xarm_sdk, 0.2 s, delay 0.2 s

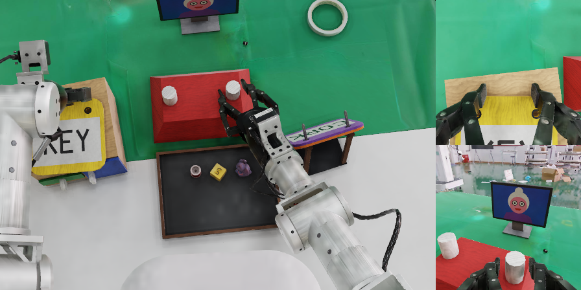R 575 -79 88, 83 29 -47, 33 -94 0, 47. L 582 263 150, 38 -1 -93, -2 -100 0, 67. Camera 139 1 1314, 25 -3 -97, -11 -99 0
right.set_servo_cartesian([575.3, -79.4, 87.7, -179.6, -61.8, 18.8])
right.set_gripper_position(336)
left.set_servo_cartesian([581.6, 263.2, 150.1, 180.0, -22.2, -0.9])
left.set_gripper_position(475)

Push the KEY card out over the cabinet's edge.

right.set_servo_cartesian([575.3, -79.5, 87.7, -179.5, -61.7, 18.7])
right.set_gripper_position(345)
left.set_servo_cartesian([570.6, 261.3, 147.9, 180.0, -21.8, -2.8])
left.set_gripper_position(472)
